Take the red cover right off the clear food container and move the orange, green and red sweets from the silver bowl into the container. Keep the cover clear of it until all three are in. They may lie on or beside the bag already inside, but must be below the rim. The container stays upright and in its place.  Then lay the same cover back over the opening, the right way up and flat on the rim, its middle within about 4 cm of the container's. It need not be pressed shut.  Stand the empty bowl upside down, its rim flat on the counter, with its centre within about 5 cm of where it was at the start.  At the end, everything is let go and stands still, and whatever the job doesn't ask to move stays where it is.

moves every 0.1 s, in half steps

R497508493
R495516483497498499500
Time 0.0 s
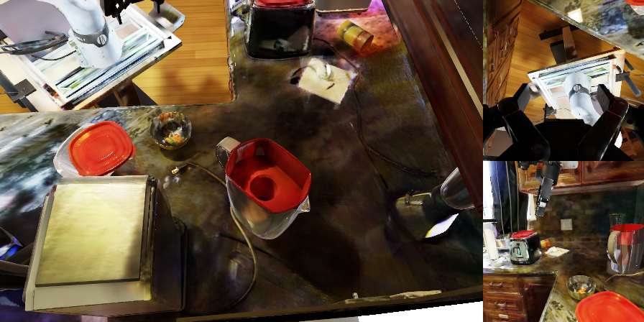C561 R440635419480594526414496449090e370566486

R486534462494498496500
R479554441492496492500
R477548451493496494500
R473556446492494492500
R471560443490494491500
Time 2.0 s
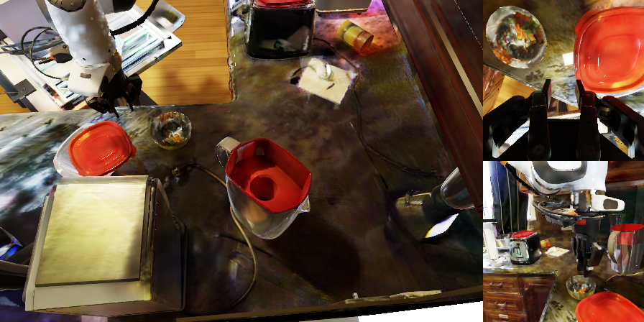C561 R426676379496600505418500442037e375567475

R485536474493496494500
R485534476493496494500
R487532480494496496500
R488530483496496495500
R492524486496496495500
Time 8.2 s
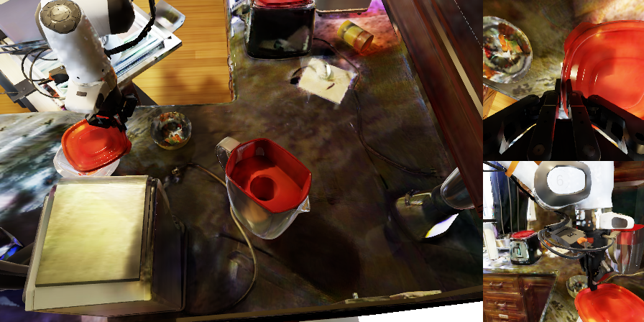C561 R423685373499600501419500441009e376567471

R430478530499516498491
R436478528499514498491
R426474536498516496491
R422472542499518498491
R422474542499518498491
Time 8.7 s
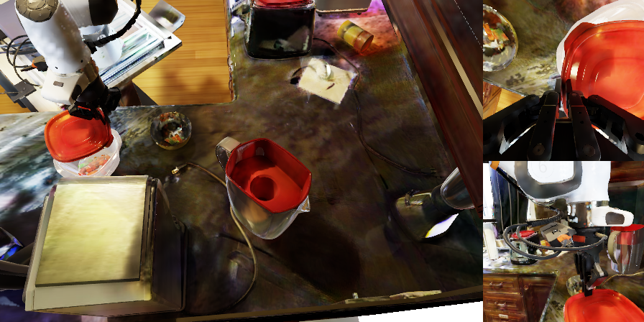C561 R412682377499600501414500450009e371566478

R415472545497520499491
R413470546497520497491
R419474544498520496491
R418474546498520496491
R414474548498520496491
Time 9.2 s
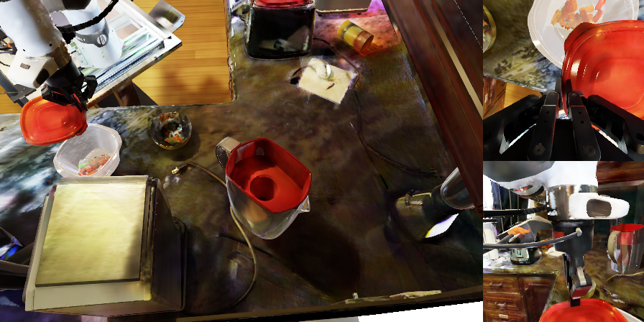C561 R397677383498600501408499461009e364567489

R420478543497518497491
R419488544497520497491
R415500545497522497491
R430506539498518496491
R438530533498520496491
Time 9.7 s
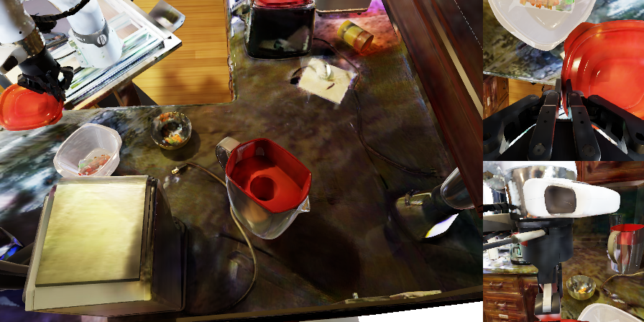C561 R383676390499600501404499473009e359568499

R446552525498522496491
R460552517497518497491
R472568505495518498491
R482580494495518498491
R487582490495516498491
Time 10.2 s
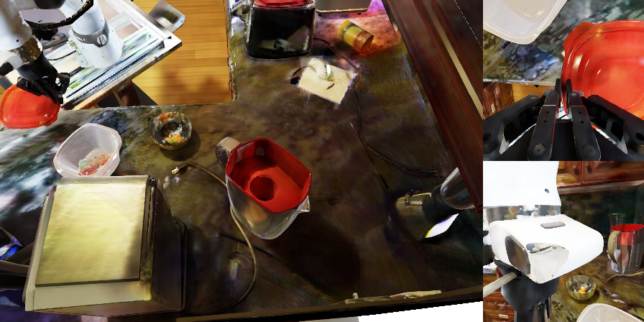C561 R377685393499600502401500484009e360568499

R490594487497514497491
R489600485497514499491
R491594484497512499491
R494598485497510499491
R494600485497508499491
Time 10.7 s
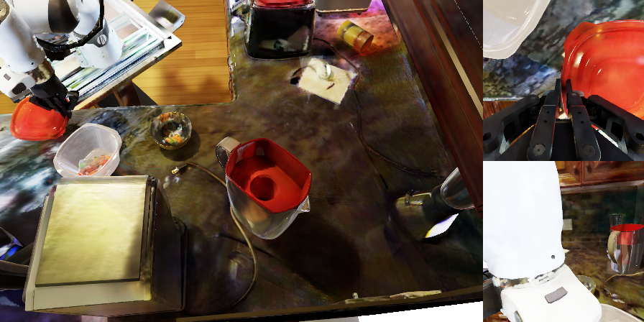C561 R376701392499600501400499490009e364566488

R495582489497506497491
R498572490498504496491
R501564491
R502548490
R501536491
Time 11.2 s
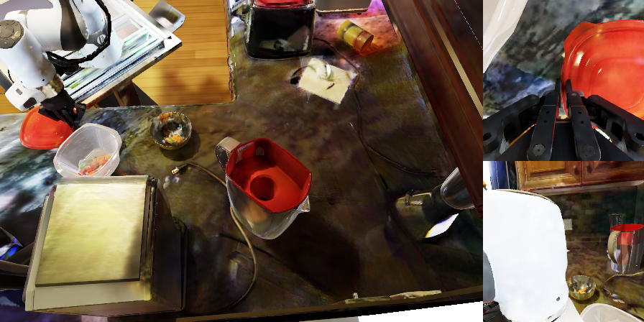C561 R376713392498600502400498493009e368567476

R499524492496500495522
R496516491496500495522
R496512491496500495522
R497508493496500495513
R499496492
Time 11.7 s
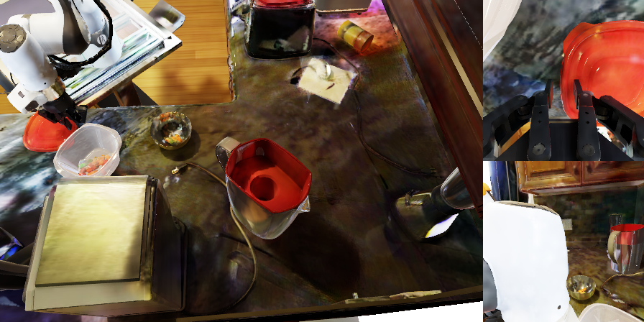C561 R376715392498600502400498493032e369567474

R499484492
R499464492
R499444494
R498438496
R495438498
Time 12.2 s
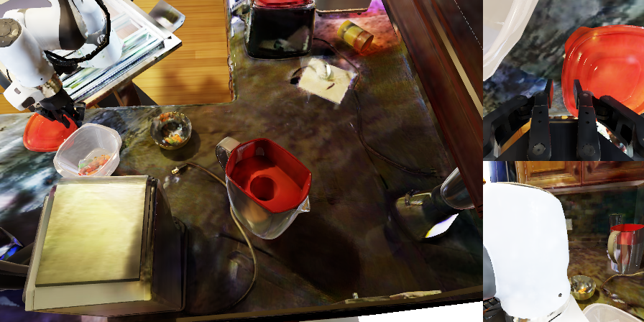C561 R377710391499600501400499493031e367566477

R494456501
R492472501
R490484502
R490492502
R490494502
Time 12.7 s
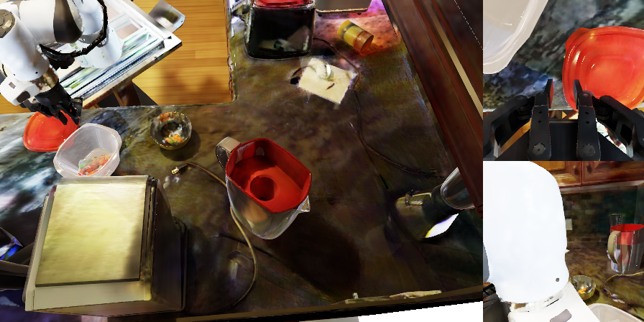C561 R377706391500600500400500493031e366566482

R492494501
R496496502
hold
hold
hold
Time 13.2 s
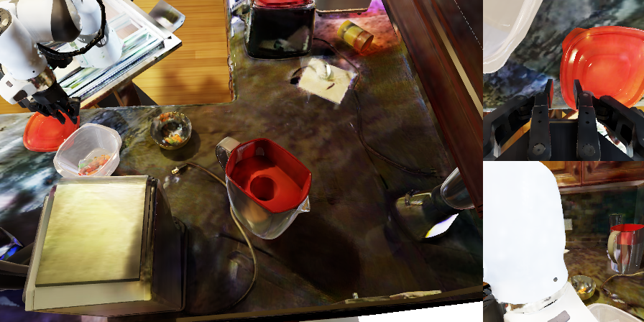C561 R376705391500600500400500493031e365566483

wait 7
R504488498
R508478499
R529458501
R546440502
R568436501496504502500
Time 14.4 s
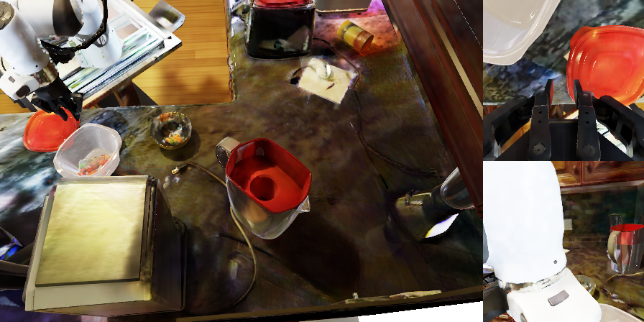C561 R380701392500600500400500492031e365566487

R582438500494508502500
R576452500494508502500
R581464500485516506500
R584474499478522509500
R587482500468528512500
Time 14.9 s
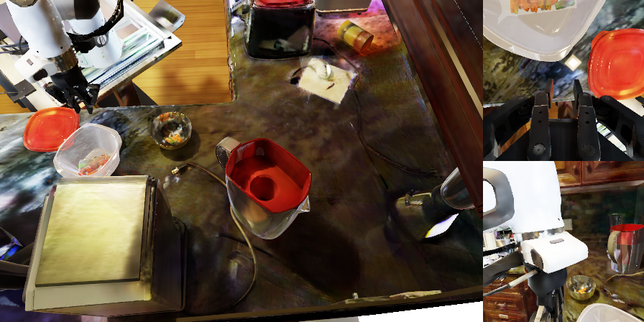C561 R394692391495599491400495499031e366567495

R587490500462532512500
R579496501457534512505
R572500502455534513505
R572500500455534511500
R574502499455534511500
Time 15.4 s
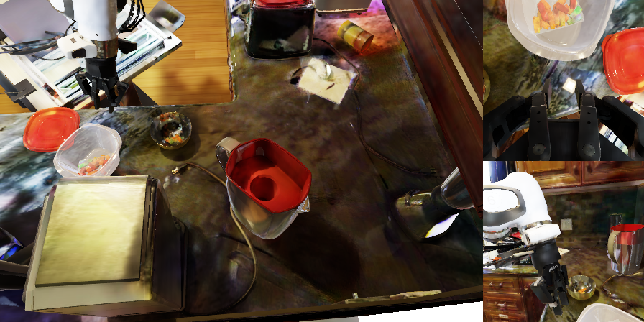C561 R407691392479592468403486521037e374568501

R577502497455534511500
R581504496454534509500
R586504493456534508500
R590504492458534509500
R596508491460534508500
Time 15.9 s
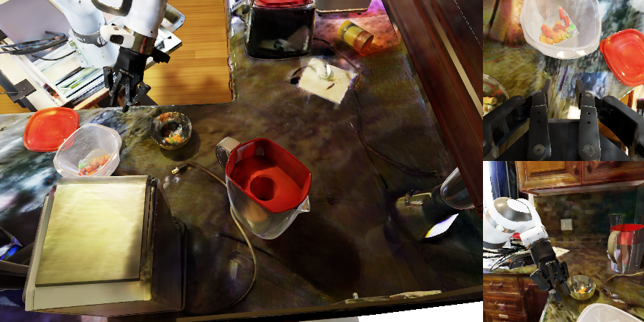C561 R417690393460575447412485545037e386569501

R603512491461534506500
R605520492464532502500e525494298
R603528493471528499500e507504258
R596536496478526494500
R587546500488522492500
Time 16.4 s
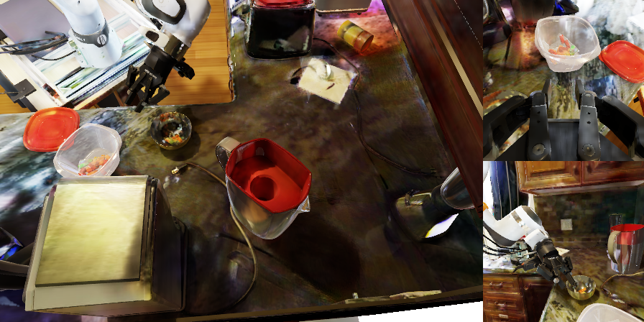C561 R427688391445553436421493562037e391569479

R576552505492520492500
R565550509496516495500e517554327
R557546511496514495500
R550542511498514496500
R549540512497512497500
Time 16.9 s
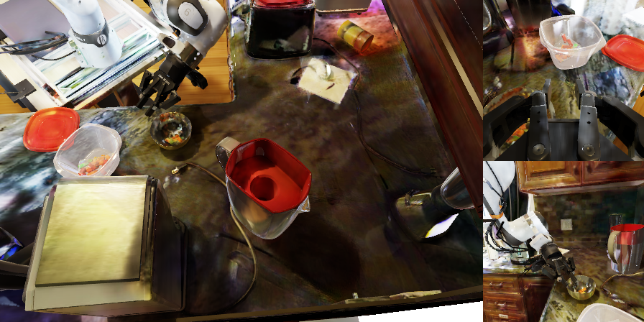C561 R434691391439547436427499568037e393574455

R546538511497512499500
R537538510499510498500
R531536511504506498500
R524534509506504498500
R521528508506504498500
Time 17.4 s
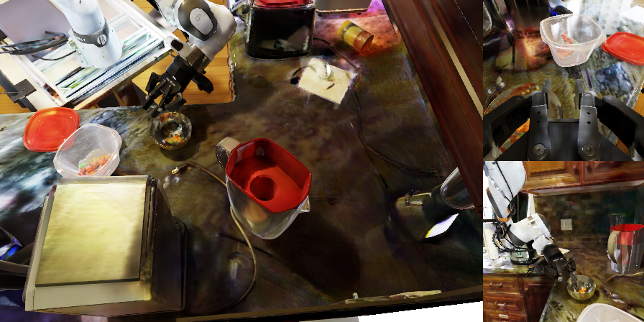C561 R436692391437545437430500571037e396579448

R519526509506502498500
R519524509506502498500
R517522510
R509516507
R504510505
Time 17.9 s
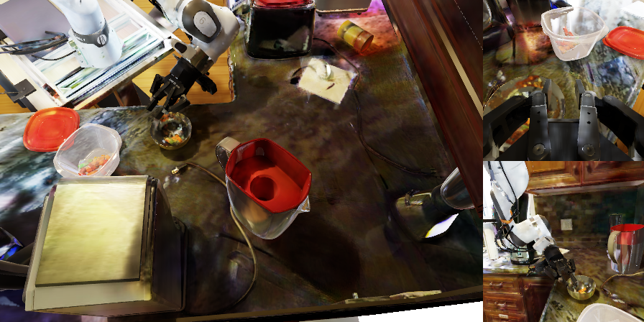C561 R439695392437547438430500571037e398581446

R499504503
hold
R496496502
R497496503
R497496503
R497496503
R499496503
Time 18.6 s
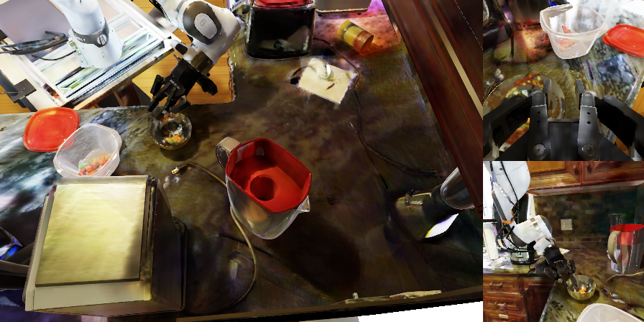C561 R439696392436547439430499572037e398581445

R498496501
R500494500
R500494500
R500500500
R500508500
R501522502
R498534501
R498544501
R499550498e523524477
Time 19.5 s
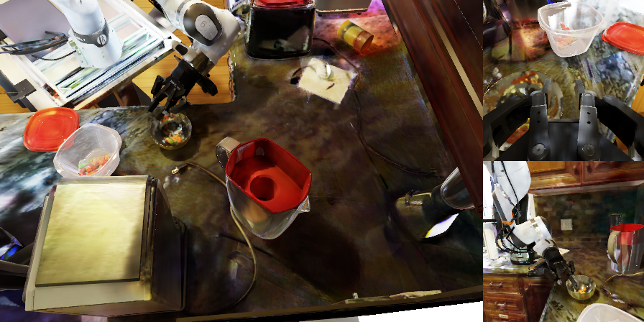C561 R438698393436547439431500573037e399582444

R501546497e521522482
R506538493
R509530492
R511526491
R511524489
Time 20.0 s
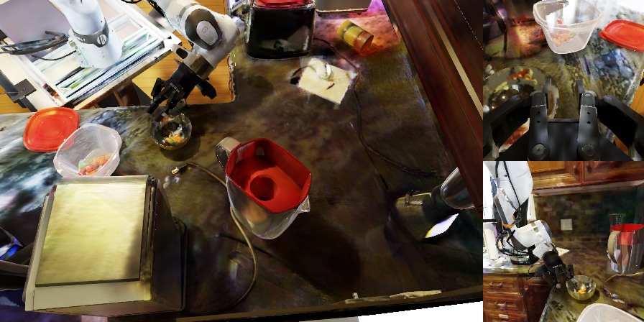C561 R437701394435546440432499573037e401583443

R511524489
R511524489501496497464
R511522491501496497464e510506498
R509522492501496497466e512504502
R508516494501498497476
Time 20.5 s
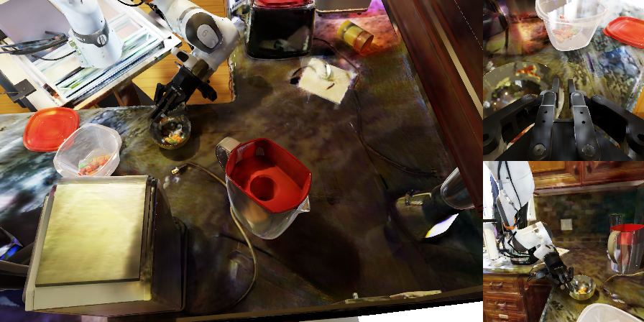C561 R438704392436546439431499572012e402584443

R506506498501498497485
R503504501502500499493
R499496503502500499493
R499488503502500499493
R499466503
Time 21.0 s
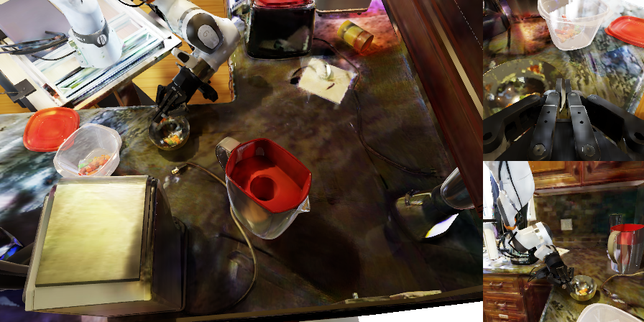C561 R439704392436546438430500572007e403584444

R499444503e483460557
R497424503e478448575
R493410505
R492414506
R488426507
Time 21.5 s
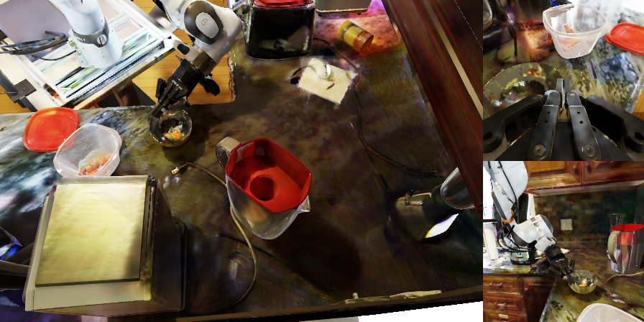C561 R441694391437547439431501572006e401579450

R484450509
R481468512
R480480513
R481484512
R481484512
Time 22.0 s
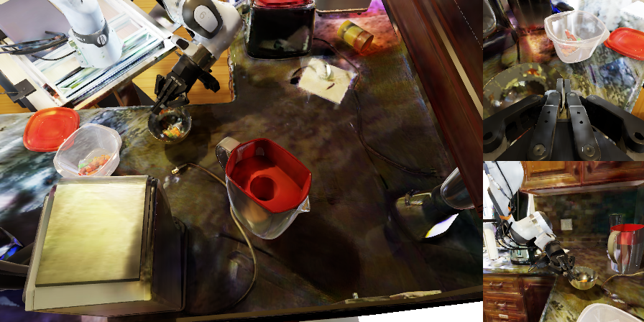C561 R441691391437547438431501572006e399577453

R483484512
R485484511
R490486507
R493492503
R498498501
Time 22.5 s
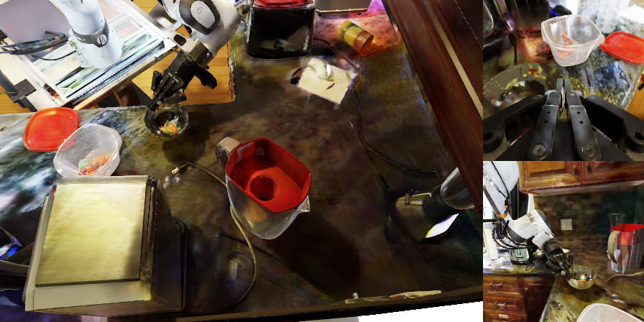C561 R439689392436547438430500572006e398576457

hold
R502504499
R502506499
R502506499
R502504499
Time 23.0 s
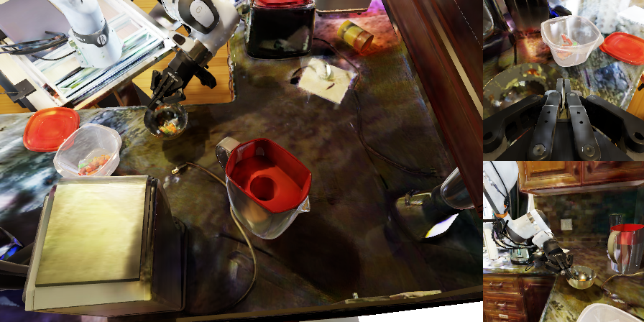C561 R438689392437547438430500572006e398575457

R502504499
R502504499
R503504501
R503504501
R504504498
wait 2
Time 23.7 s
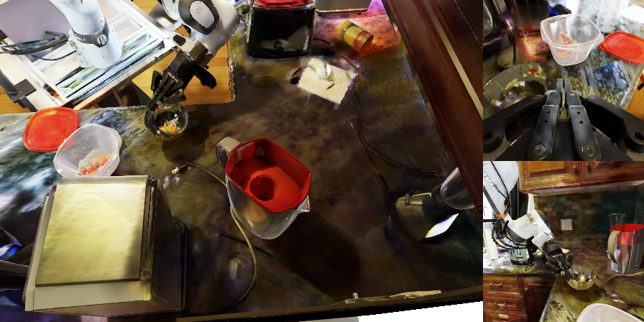C561 R438689393437547439430499572006e398575457

R503500497
R503498497
R503498497
hold
hold
hold
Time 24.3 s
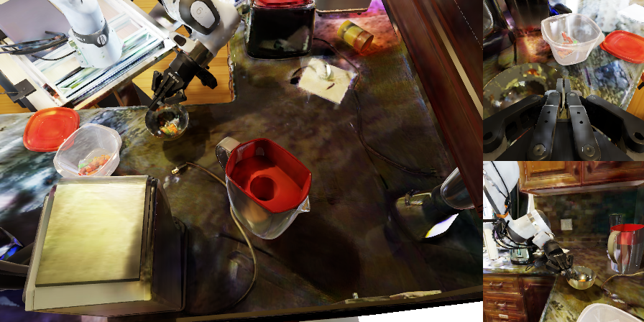C561 R439689392437547439430500572006e398575456

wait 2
R495488498502498504494
R492476497502498506494
R476452491508496514494
R463426485511492521494
R439406478515490526494
R418396476520490531494
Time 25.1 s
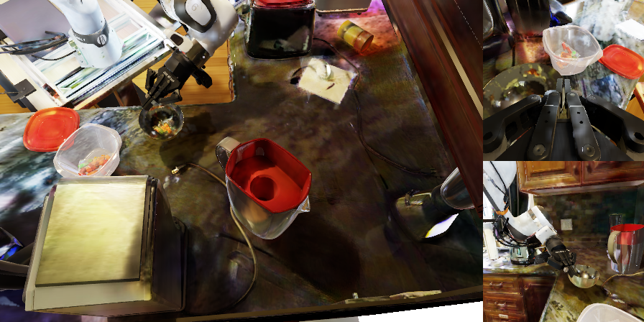C561 R435682388434545440429488569006e396573460

R405406476520488531494
R401422477518488527494
R410442482514488522494
R408452483516490522494
R407458481517488523494
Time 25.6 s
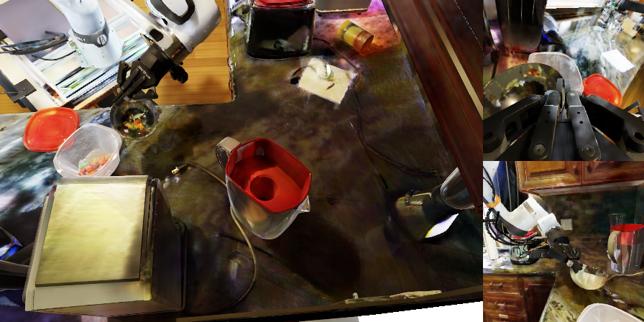C561 R420670382430540441429469563006e390569474

R413462481516490522494
R409464476516488522494
R409466469514486522494
R414468472513486520495
R411472471514486522494
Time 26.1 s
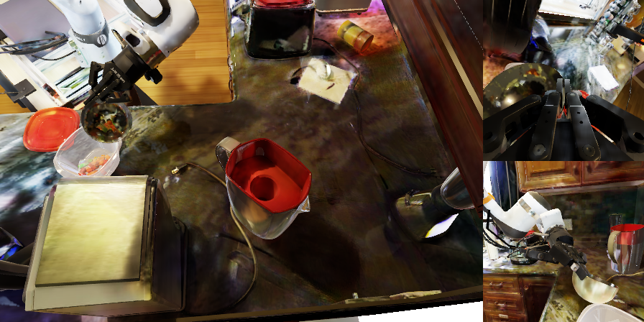C561 R405666376427537443432453557006e387567481

R409474471514486522494
R415478473514486522494
R413486470517486523494
R412492468520484526494
R431496475516486522494
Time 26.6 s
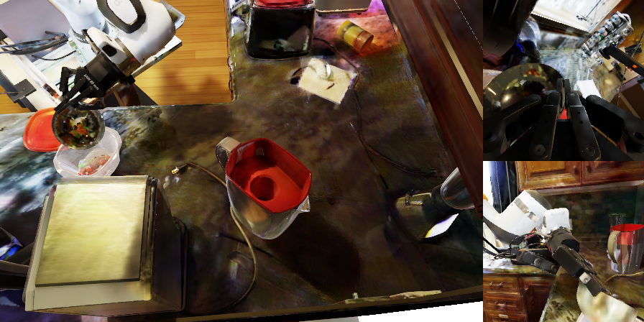C561 R390663369425531442437438547006e385567484

R449502476519486524494
R466506477525484528494
R492510475531482532494
R508514473536482534494
R522514469539482535494
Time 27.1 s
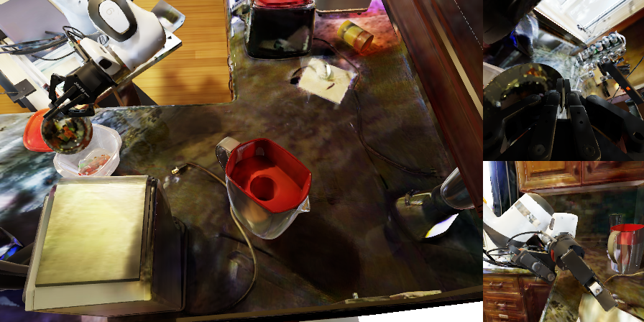C561 R385665365425528440447421530006e385567480

R530510463540484537494
R535510461540484537494
R540512461542484537494
R544514461542484537494
R545516463542484537494
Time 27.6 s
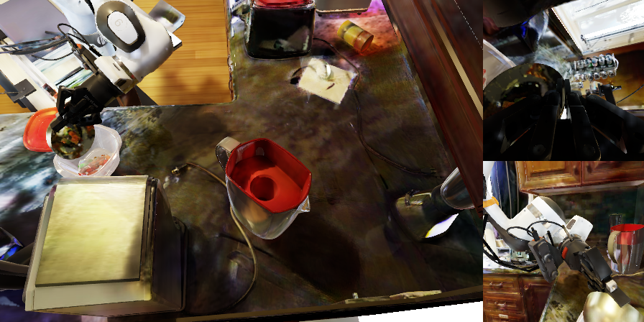C561 R391667359425527439464407503006e386568470

R546516465543484538495
R547516467543486538494
R546516470543486538495
R546516470542484537495
R545516472542484537495
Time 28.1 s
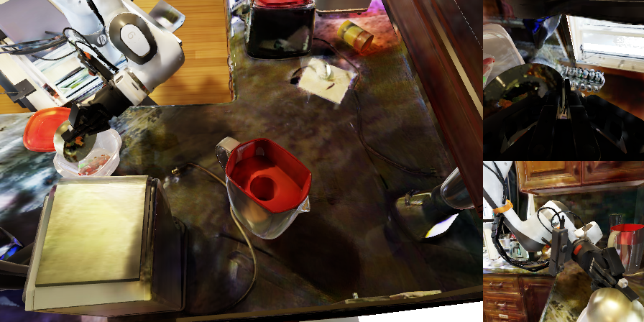C561 R397670354425527440486404475006e387571460

R544516475541484539495
R543516477539486540495
R543518479537486541494
R542520482539486540495e525528452
R543522484539486540495e529528455
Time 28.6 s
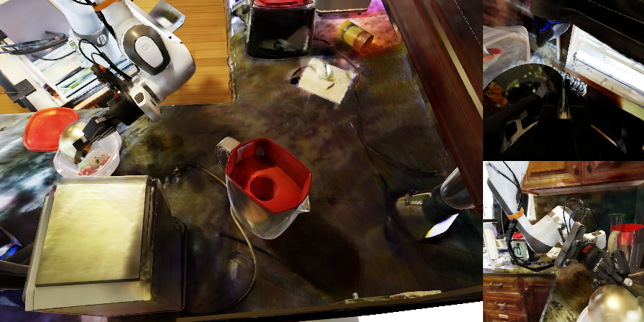C561 R404674351424525440511413451006e389575451

R539522485540486542494
R536520487538486543495
R533522490540486542495
R529526492539486540495
R526524495538488538495
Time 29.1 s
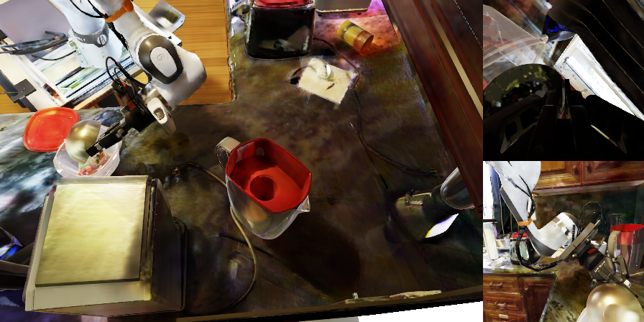C561 R409679350424522439534434433006e393580445

R525522498535488537495
R521514498529490533495
R519506498523490529495
R514486496520492522495
R509470496517494519495
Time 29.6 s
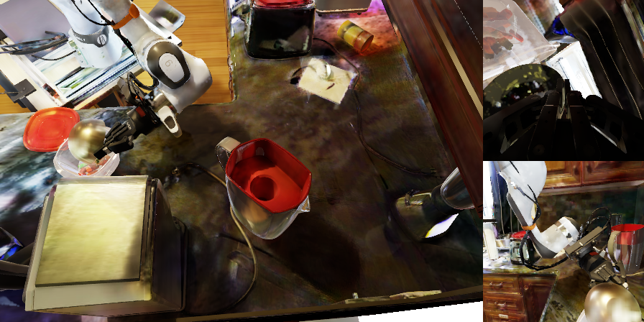C561 R412681350424521439547454425006e394582441

R507450497519494518495
R504438500521492519495
R502438506520494516495
R500446511516496513495
R499464513511496506495
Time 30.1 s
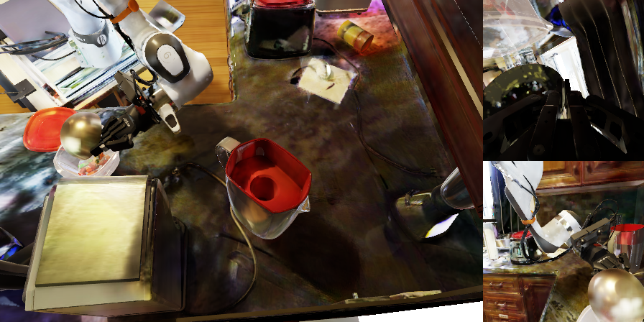C561 R413673348423520439554468422006e394580444

R499480513508498503495
R499490513
R499496513
R499496513
R499496513
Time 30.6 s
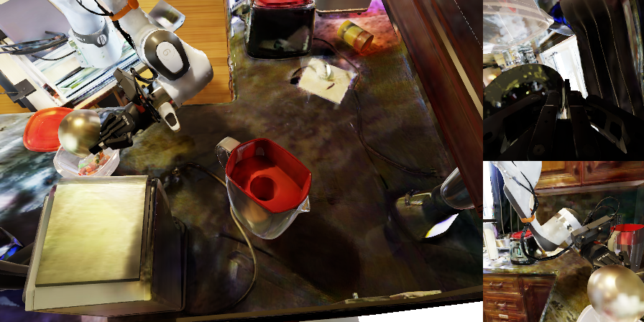C561 R413672348423520439554470422006e394579445

R500496511
R499494509
R499496507
R500498504
hold
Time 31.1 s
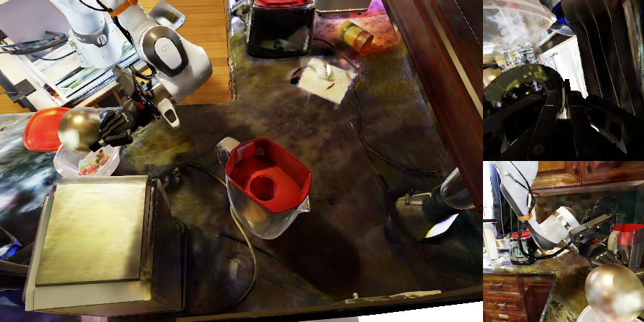C561 R413671349424521439555470422006e393578447

hold
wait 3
R510502502502498499495
R520502507
R543504519507494501495
R564508527512492503495
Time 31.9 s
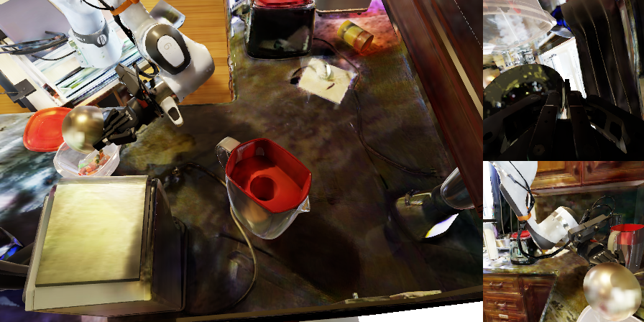C561 R416672351425522437557472422006e394578448

R580514535515490504495
R589518536515488504495
R578518530513492505495
R576524526515494504495
R576530526516494506495
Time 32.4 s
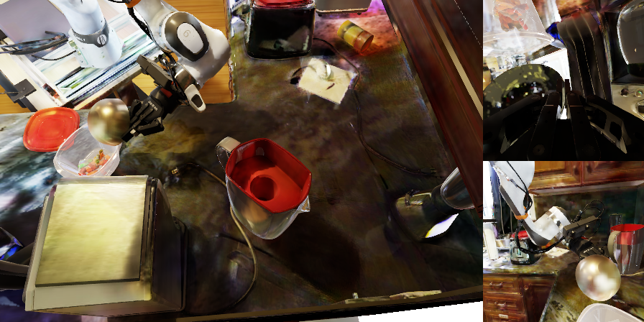C561 R431674359431527433564480426006e397579449

R569530523514496507495
R572536526514496507495
R575542527514496507495
R567540524514496507495
R569546525514496507495
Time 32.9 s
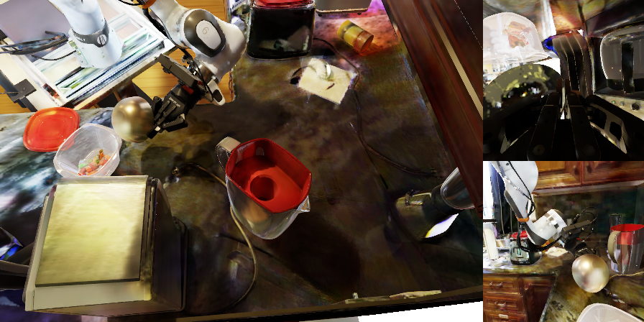C561 R444680365436531430570488430006e402582446

R569552525516496506495
R561550522514498507495
R559558521514498507495
R558568519514498507495e548554464
R550564516511498506495e545552468
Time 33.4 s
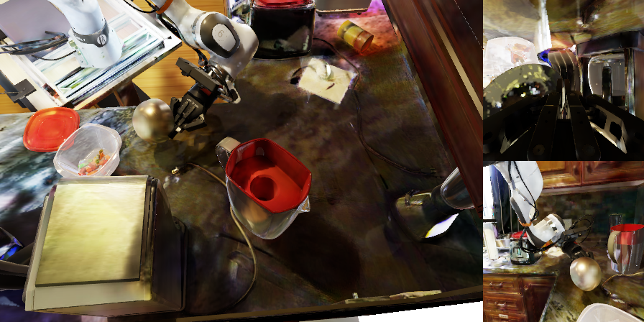C561 R455690370440536429575495434006e408588442

R544574512509500507495
R538584508509500505495
R526566500505502507495
R517560493502502506495
R512552488
